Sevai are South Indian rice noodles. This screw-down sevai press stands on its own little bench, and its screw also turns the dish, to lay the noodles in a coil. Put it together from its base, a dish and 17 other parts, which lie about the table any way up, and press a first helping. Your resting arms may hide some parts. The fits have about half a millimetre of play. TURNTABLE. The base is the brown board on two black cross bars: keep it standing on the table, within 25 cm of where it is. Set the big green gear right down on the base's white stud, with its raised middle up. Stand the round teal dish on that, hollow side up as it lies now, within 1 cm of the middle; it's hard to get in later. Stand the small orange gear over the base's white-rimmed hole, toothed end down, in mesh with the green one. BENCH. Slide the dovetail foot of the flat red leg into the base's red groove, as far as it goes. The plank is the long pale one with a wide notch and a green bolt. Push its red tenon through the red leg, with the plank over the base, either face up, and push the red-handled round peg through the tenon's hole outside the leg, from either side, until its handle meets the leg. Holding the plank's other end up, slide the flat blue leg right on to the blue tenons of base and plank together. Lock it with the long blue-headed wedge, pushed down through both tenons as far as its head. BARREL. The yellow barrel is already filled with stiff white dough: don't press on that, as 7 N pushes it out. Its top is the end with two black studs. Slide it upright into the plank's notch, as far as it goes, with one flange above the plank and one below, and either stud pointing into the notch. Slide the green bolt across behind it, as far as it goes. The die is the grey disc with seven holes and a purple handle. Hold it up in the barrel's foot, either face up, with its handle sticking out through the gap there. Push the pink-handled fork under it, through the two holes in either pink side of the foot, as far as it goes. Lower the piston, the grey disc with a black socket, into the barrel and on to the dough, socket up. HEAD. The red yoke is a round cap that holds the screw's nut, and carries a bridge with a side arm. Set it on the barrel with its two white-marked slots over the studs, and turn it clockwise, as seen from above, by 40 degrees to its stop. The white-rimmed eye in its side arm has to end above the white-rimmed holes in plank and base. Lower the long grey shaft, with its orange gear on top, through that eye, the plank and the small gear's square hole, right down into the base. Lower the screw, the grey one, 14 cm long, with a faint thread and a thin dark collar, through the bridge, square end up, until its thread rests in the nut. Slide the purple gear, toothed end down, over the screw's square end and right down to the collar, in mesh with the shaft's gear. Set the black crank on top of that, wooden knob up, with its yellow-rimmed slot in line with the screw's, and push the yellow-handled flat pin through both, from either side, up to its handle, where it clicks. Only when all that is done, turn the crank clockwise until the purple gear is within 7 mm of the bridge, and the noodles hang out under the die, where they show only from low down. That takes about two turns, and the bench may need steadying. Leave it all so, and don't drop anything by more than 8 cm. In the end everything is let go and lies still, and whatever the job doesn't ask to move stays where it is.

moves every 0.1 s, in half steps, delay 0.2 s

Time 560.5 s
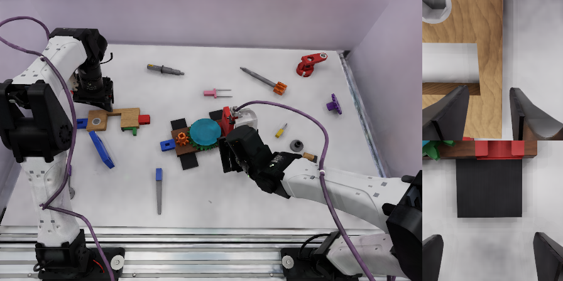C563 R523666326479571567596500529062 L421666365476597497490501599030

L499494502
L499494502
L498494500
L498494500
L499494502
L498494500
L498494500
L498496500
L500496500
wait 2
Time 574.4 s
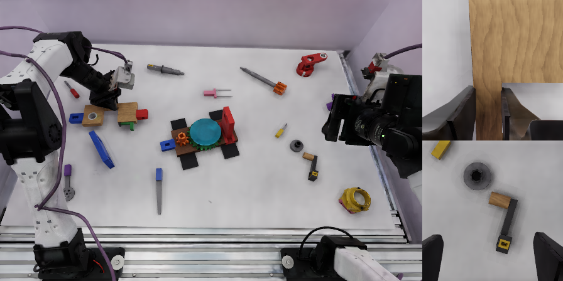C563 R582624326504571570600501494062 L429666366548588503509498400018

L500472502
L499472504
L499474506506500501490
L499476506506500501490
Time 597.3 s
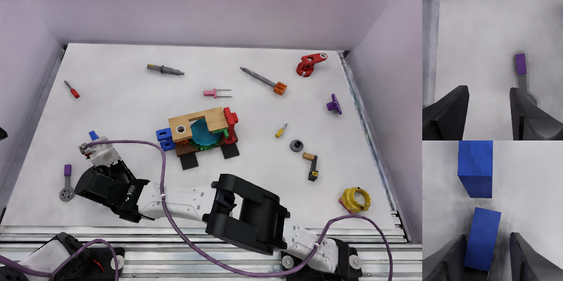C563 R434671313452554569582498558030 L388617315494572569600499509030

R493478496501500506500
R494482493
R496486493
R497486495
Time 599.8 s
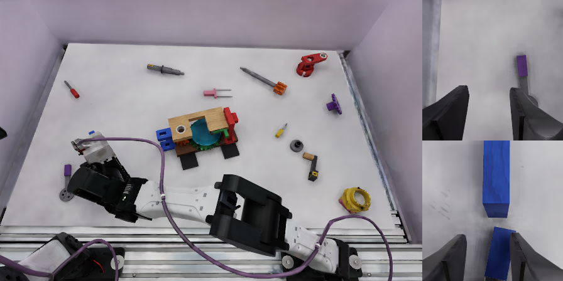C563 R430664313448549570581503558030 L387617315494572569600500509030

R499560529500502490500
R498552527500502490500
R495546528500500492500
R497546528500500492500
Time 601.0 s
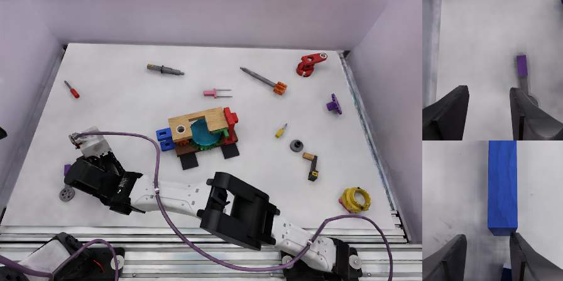C563 R426667318448548571582504557030 L387617315494572569600500509030

R509530510500500492500
R506524501501500494500
R505520495499498494500
R504518491
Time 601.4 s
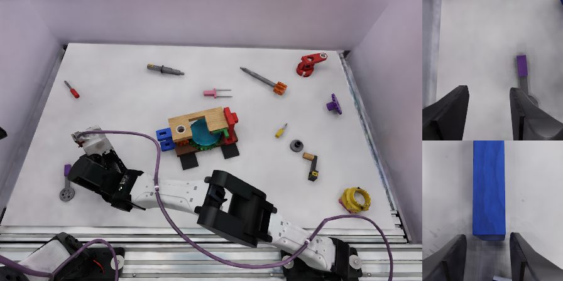C563 R426670321450549571582502557030 L387617315494572569600500509030

R505518495
R505518495
R505516495
R505516495
R505516495
R505516495
R505516495
R505516495
R505516497
R505514495
R505514495
R507514496
R507514496
R507514496
R507514496
R507514496
R507514496
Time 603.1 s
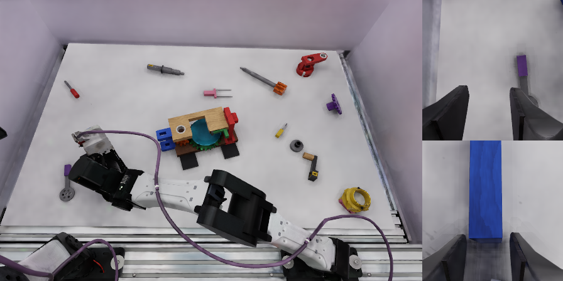C563 R426670321450549571582502557030 L387617315494572569600500509030

R509516496
R509518496
R509518496
R509518496
R509516496499500494500
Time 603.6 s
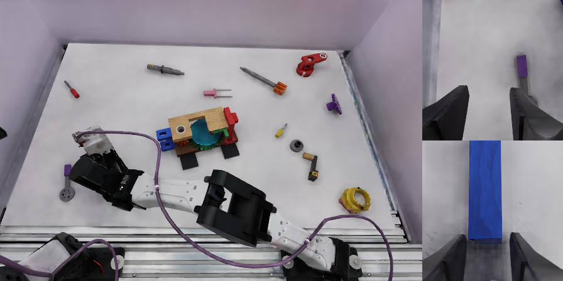C563 R426670321449548572582502557030 L387617315494572569600500509030

R509516496499500494500
R509516496499500494500
R509516496499500494500
R509518496499500494500
R509516496499500494500
R509516496499500494500
R509516496499500494500
R509518494499500494500
R509518494499500494500
R509518494499500494500
R509518494497500495469
R509518494497500495469
R506516492497498495480
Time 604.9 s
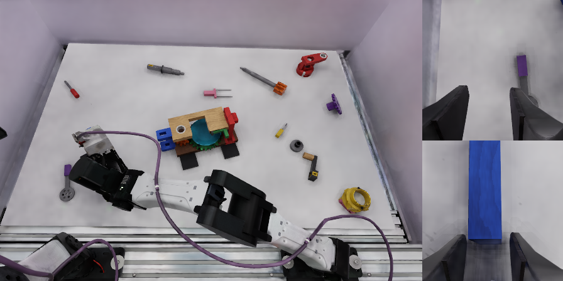C563 R427670321450548572583502556025 L387617315494572569600500509030

R506516492497498495485
R506516492497498495485
R506516490497498495485
R506504492497498495490
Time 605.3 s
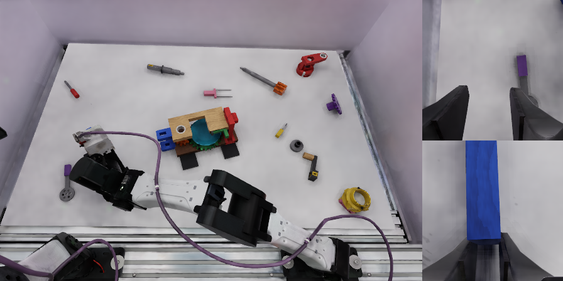C563 R427670322450548573583501556016 L387617315494572569600500509030

R506492492497498495490
R506472492497498495490
R504452493
R504438493
R502422493
R503424495
R499424496
R495426497501500506490
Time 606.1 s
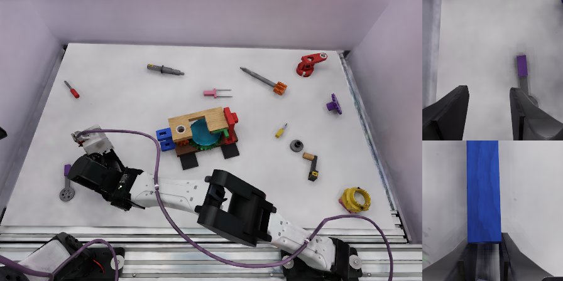C563 R428670321452551571582499557016 L387617315494572569600500509030

R496424499502500508490
R494424499502500508490
R494424499502500508490
R494426499502500510490
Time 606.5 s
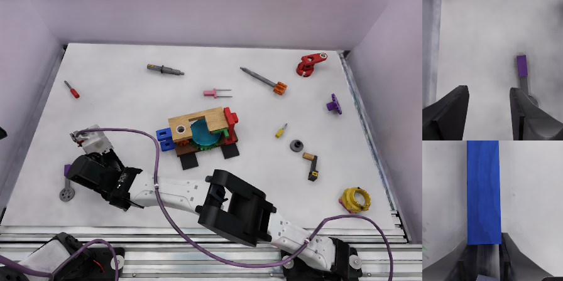C563 R428670320452553570582498557016 L387617315494572569600500509030

R490430502503500512490
R483434506504502516490
R478438510507502519490
R472440511508502523490
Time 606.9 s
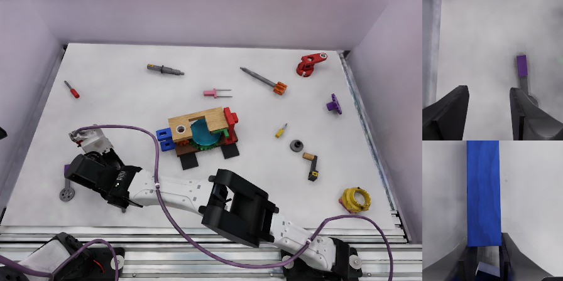C563 R431669319455557568581495558016 L387617315494572569600500509030

R472442511508502523490
R472448511507502521490
R476460510507502519490
R482476509505502513490
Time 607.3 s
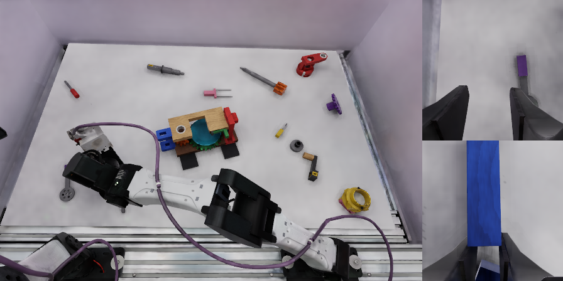C563 R430666319454556569581496558016 L387617315494572569600500509030

R489492507504502507490
R497500505
R501504504
R503506503
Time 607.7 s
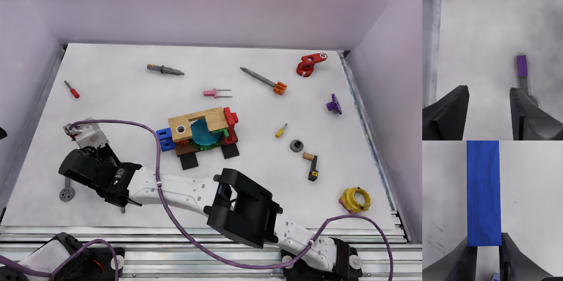C563 R427661320450551570582501558016 L387617315494572569600500509030

R505508503
R504508501
R504508501
R502508500
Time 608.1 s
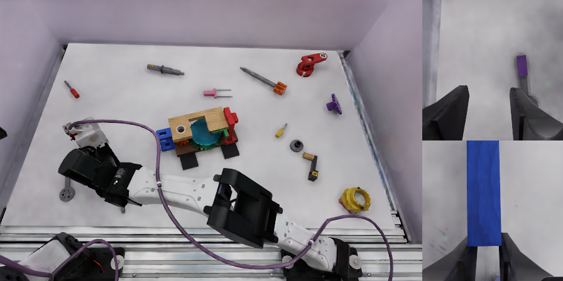C563 R427660320450550570582501558016 L387617315494572569600500509030

R502508500
R502508500
R502510500
R502510500
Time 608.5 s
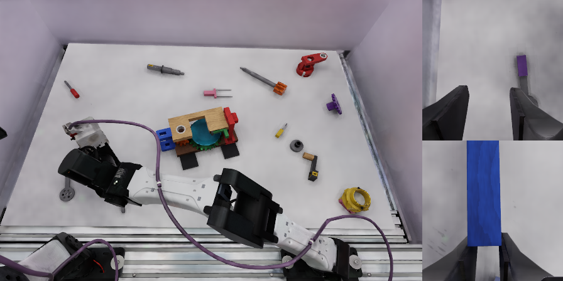C563 R427660320450550571582501557016 L387617315494572569600500509030

R504510499
R504512499
R504514499
R504512499
R510498489
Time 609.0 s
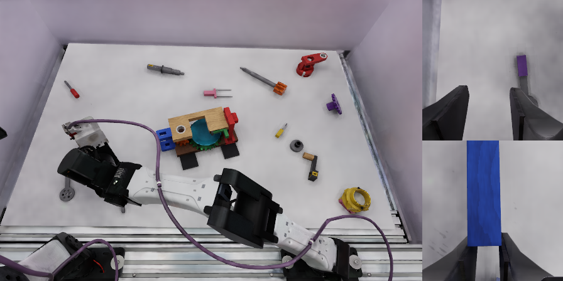C563 R427660320450550571582501557016 L387617315494572569600500509030

R516482482
R525458467
R535434456
R534426461
R531414468
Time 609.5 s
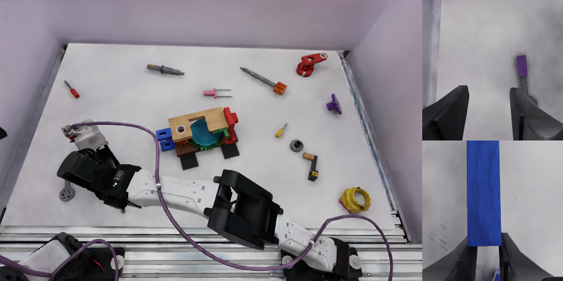C563 R428660318451552570582499558016 L387617315494572569600500509030

R531420474501502506490
R542446477
R546462478
R551472479
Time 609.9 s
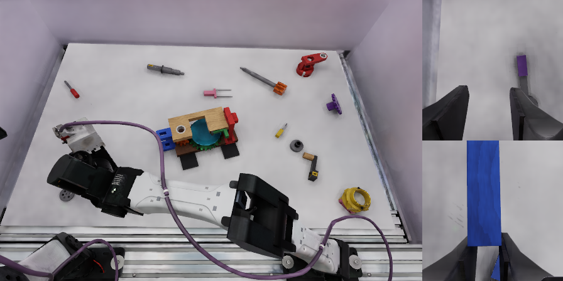C563 R431648312449550570581501558016 L387617315494572569600500509030

R553474481498502500490
R556476484
R554474487499502506490
R549470490500502510490
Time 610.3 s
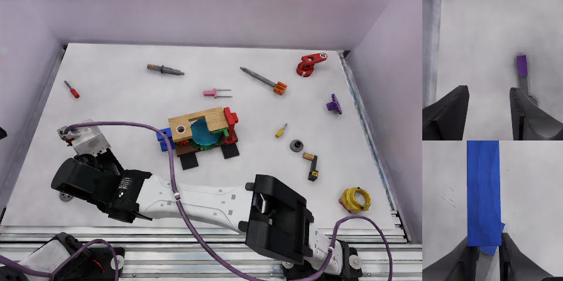C563 R437646309450552570581500558016 L387617315494572569600500509030

R546470493501500512490
R544468493501500514490 L512502507501502496540
R542470496502500516490 L525502517501506489540
R542470496500500516490 L548504529503512479535
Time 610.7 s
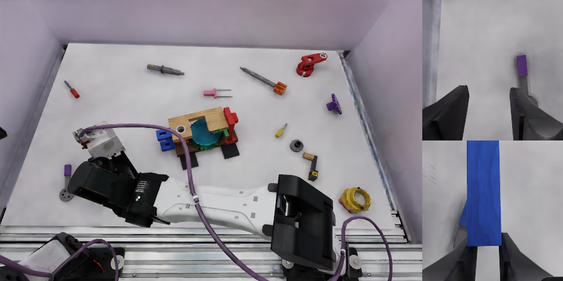C563 R446644307451552570582500558016 L387617315494572569600500509035

R541472498500498516490 L572506542504518468507
R545472499500498516490 L590502546503520460500
R549474498500498516490 L600498545502520456500
R538478497498496515490 L582492533501516463500
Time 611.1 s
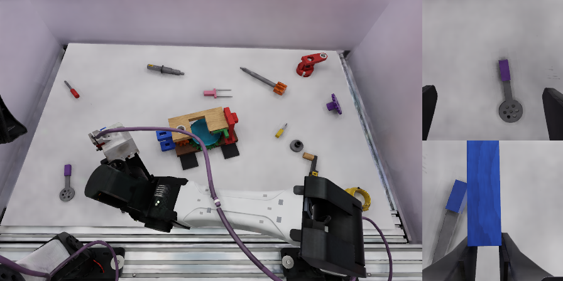C563 R453642305449550570582502558016 L393618319503572569600492504075

R543476500498496517490 L585486528501516463500
R549476498498494519490 L587480528501516461500
R547484499498494517490 L580480524500514465500
R547478499498494517490 L585480520497516462500
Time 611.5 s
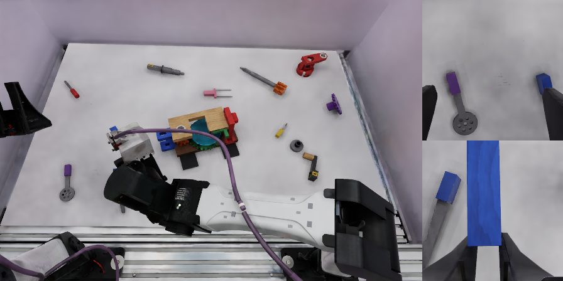C563 R460639304447548570581505558016 L405620324522571567597475495075

R541472500498494519490 L591478517494516460500
R534482498500492516490 L580478513496514466500
R550478502500492518490 L587476511493516463500
R559470506504490524490 L590476507490516459500
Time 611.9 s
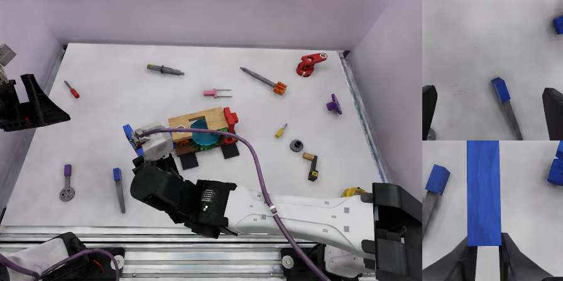C563 R468636304445545570581510558016 L416620327538567563591459488075

R553476505503490520490 L578476506491514465500
R542458527509486527490 L581476501489516466500
R523444542513482534490 L580472497487516466500
R518454547514480532490 L578472497487516466500
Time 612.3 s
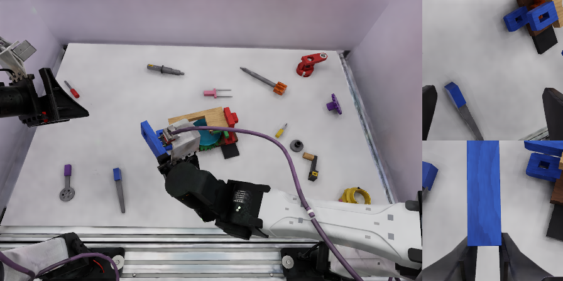C563 R478633305441540570580516558016 L427619329553563557582446484075

R499456556515482529490 L579472493485516465500
R473450556519478528490 L580472491483516465500
R460452555519478526490 L576470490484516467500
R447466554517480518490 L585466485479518464500
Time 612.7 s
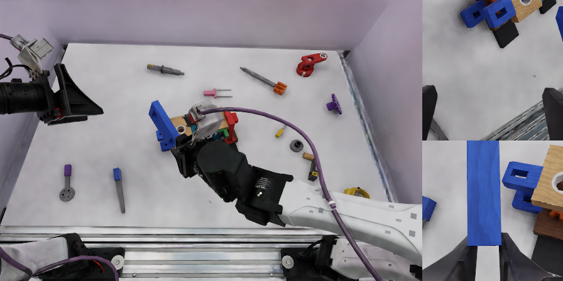C563 R483626315436528571577524560016 L438618329565559549573434482075

R443470553516482515490 L588464480476520461500
R447468536514484513490 L572466482480516468500
R463470517513486511490 L567468481480516470500
R479476505510488508490 L559468481481514474500
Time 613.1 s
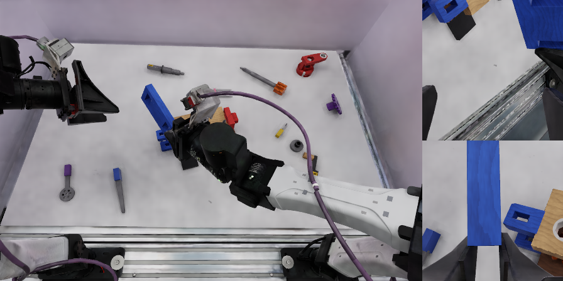C563 R478624323432521570573526563016 L449616328576553537561423483075

R484480504508490506490 L557468482481514474500
R486484503508490506490 L550472484484512477500
R486484503508490506490 L541478490489508482500
R489488505507492504490 L534484496493504487500
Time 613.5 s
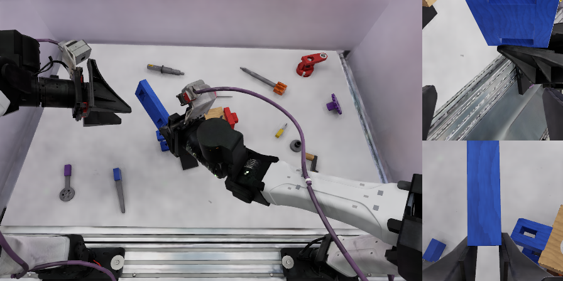C563 R476622324430518569571526566016 L457614326584547528552416486075

R492494502505494503490 L531488501498502490500
R494498501 L529494501498502492500
L527498500499502494500
L525500500499502494500
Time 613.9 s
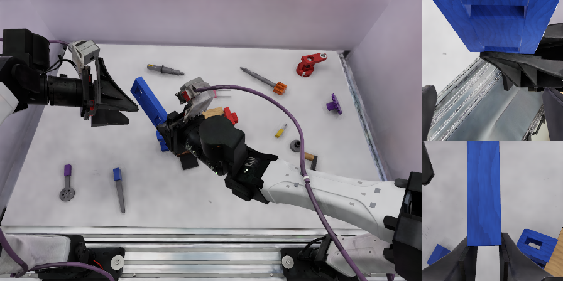C563 R474621325427515567568526569016 L461613326586545525549413488075

L522500499
L516500498
L512498497
L509496496
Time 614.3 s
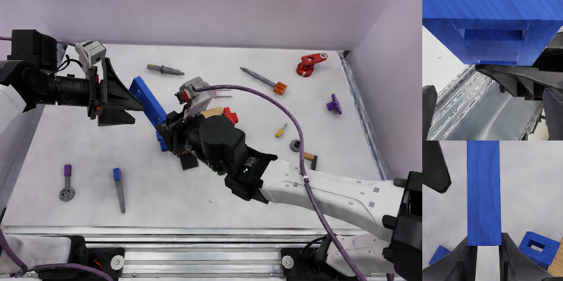C563 R474620325426514566567526570016 L464614327587544525547413489075

L507496494
L508496492
L508498492
L506496492
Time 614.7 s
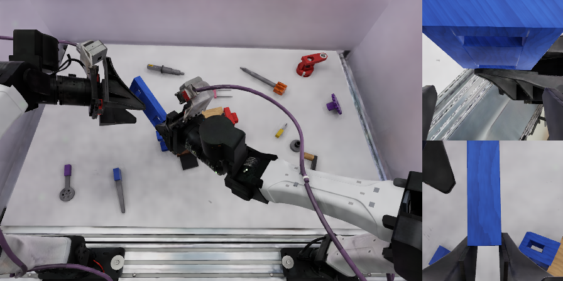C563 R474620325426514566567526570016 L464614327587543525547412489075

L502494493
L501492496
L501492496
L501494498
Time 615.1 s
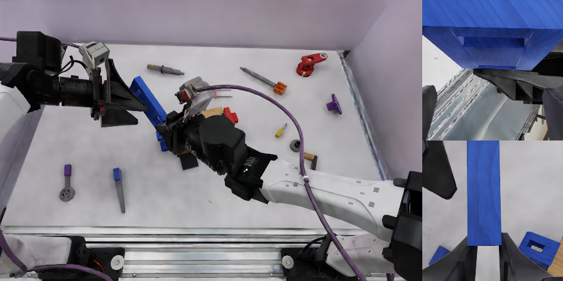C563 R474620325426514566567526570016 L465614327587543524547412490075

hold
hold
hold
hold
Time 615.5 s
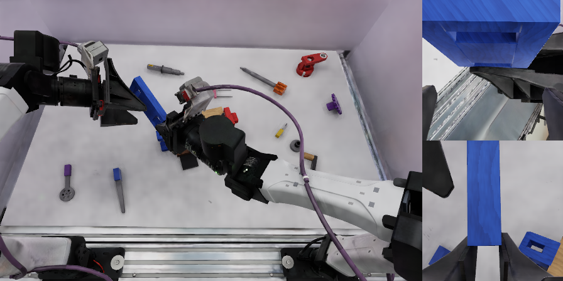C563 R474620325426514566567526570016 L465613326587543525546412489075

L511504510501502498500
L518506516
L523508519
L522512521
L519518520
L515522519
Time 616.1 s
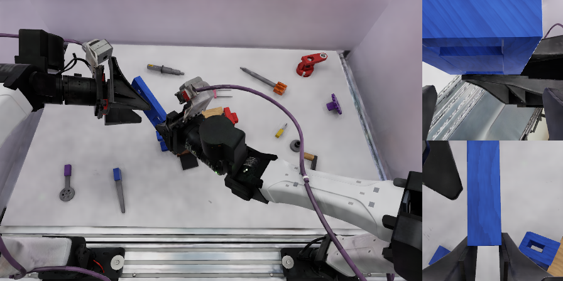C563 R474620325426514566567526570016 L468613327588541524545412486075

L515524519
L514524521
L514526521
L510526522497496503500
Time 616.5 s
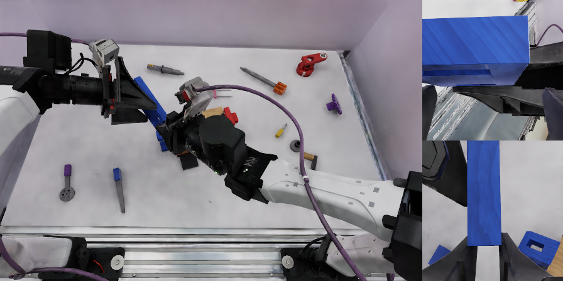C563 R474620325426514566567526570016 L471613327589540523543411486075

R499500496 L505526521497496505500
R497498497 L499524521497494505500
R497496497 L498522519497496505500
R497496497 L498522517498496507500
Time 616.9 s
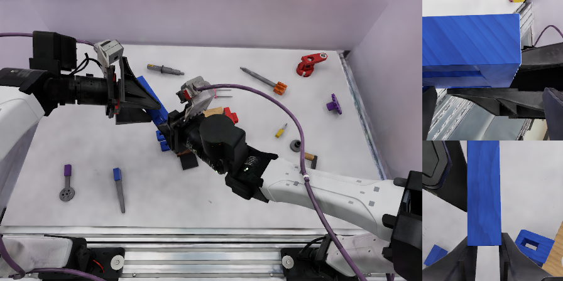C563 R475621326427515567568525569016 L473613328589539522542410486075

R497496497 L498522517498496507500
R497494497 L498520517499496506500
R497492495 L496514516501496506500
R495490495 L497508511503496505500
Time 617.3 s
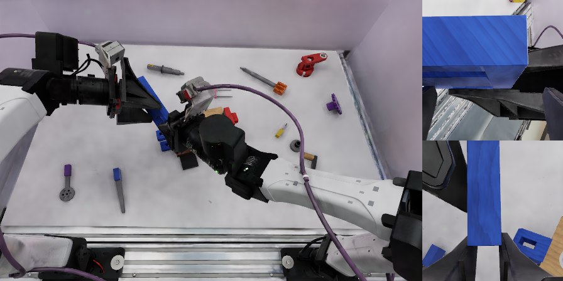C563 R475622326428516568569525568016 L473615328589539522542410488075

R494490493 L496504509
R494488493 L498502507
R494490493 L498500507
R494490493 L497500505
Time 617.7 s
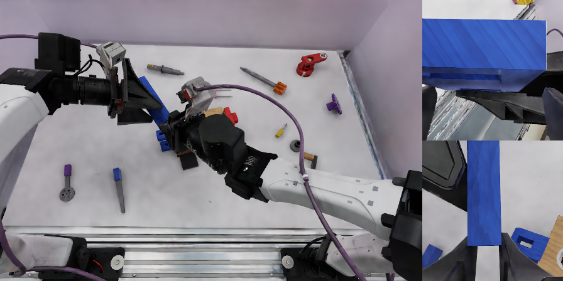C563 R475622326429516568570525567016 L473616329588541523544411489075

R494490493 L499500504
R494490493 L499500504
R494490493 L499500504
R494490493 L499498504
R494490493
R494490493
R495490495
R495490495
R495492495
R495492495
R495492495
R495492495
R495492495
R495492495
R495492495
R497492495
R497492495
R497492495 L499500502502500500460
R497492495 L499500502502500500460
R496496493 L500498500501500498460
R494494493 L500500498500502500460
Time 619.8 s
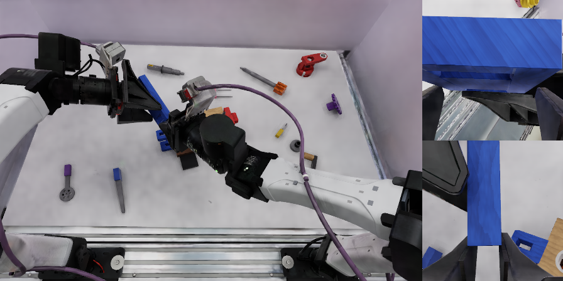C563 R475622327428515568570524568016 L473616330588541524545411488053

R495492495 L500502500500500500464
R495488497 L497510503499498502481
R497492497 L498510500
R497492497 L496510501
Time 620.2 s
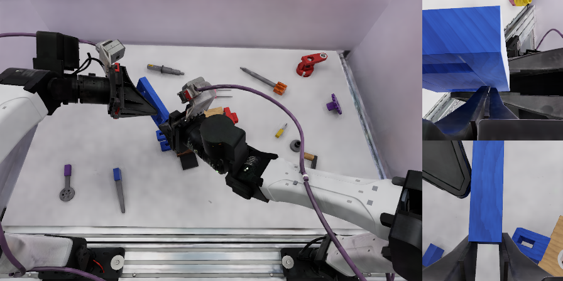C563 R475622326428516567569526568016 L473615330589539523543411486000

R498492499 L498510500
R498492499 L498510500
R498492499 L498510500
R498492499 L496510501
R498492499 L498510500
R498492499 L498510500
R498492499 L498510500
R498492499 L496510501
R498492499 L498510500
R498492499 L498510500
R498492499 L498510500
R498492499 L496510501
R498492499 L498510500
R498492499 L498510500
R498492499 L494502499
R498492499 L489496497498500500500
R498492499 L484494496
R498492499 L482490492
R498492499 L477492491494502499540
L474494494491502498540
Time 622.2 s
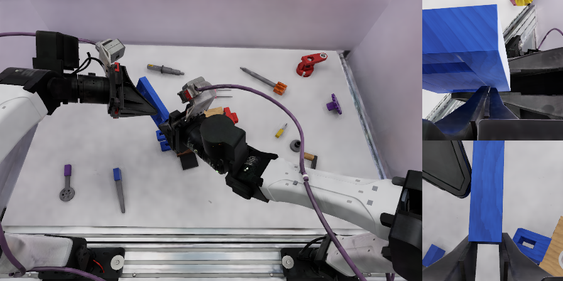C563 R475622326428515567569526568016 L473614330589539523543411484000

L474498494487502497540
R505502505 L474506496485504498540
R508502506499506496490 L482506494485504498540
R508502508499506496490 L484504492484506496534
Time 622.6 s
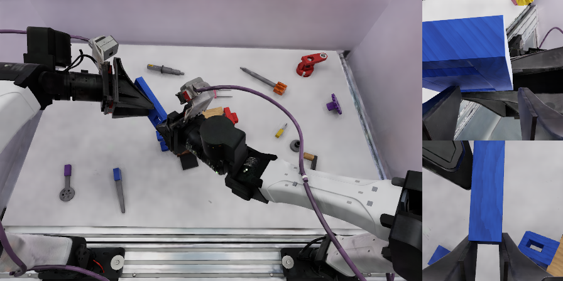C563 R474621325426514566567526570016 L470613330589539524543411484047

R509502510497506497490 L486498485484508494511
R529528534494518491490 L490486476481508490505
R532540539493520489490 L484490475479506491500
R532540537493520489490 L479490474477504489500
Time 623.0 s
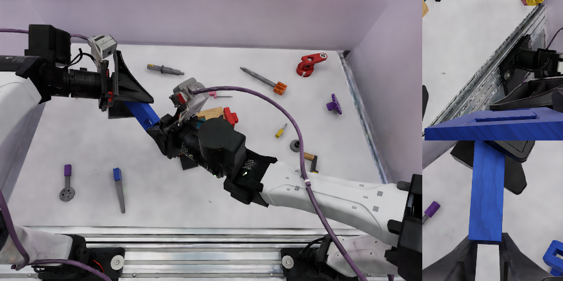C563 R470616320421509560560527575016 L467616333588542523546413483087

R529538536495518489490 L479490474476504487500
R527534533495518489490 L485488473476502487500
R523530525496516491490 L492488469478502487500
R517524518499514494490 L498484466479502489500
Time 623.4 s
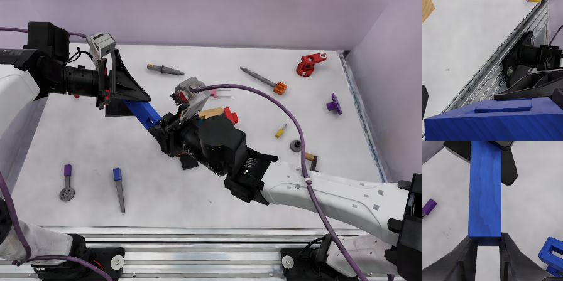C563 R471617322422511561562527574016 L465616334588542521546413483088

R509520512499508496490 L498484467479502489500
R503516505 L500484465478502487500
R500516502 L500484467479502489500
R494514491 L505484470481504488500
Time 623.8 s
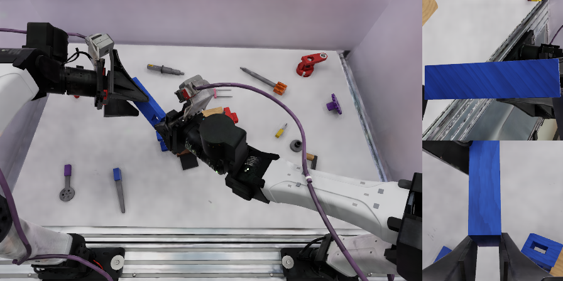C563 R474619325426513566567526569016 L464616334588542521546413484088

R487516481497490497490 L510482473485506489500
R487516481497490497490 L510484481489504490500
R488512484498490499490 L507490488494504493500
R490508484498492499490 L505496495
